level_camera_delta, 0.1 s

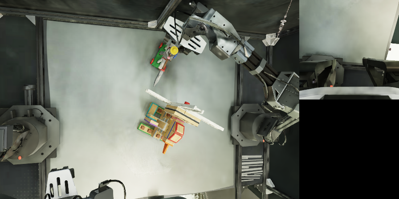R 238 611 179, -1 100 0, -87 -1 49, 46. L -108 513 -249, 1 100 -5, 9 -5 -99, 53. Camera 711, 24 97 -4, 97 -24 0

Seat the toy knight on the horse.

R504513500499500499499 L500500500500500500501
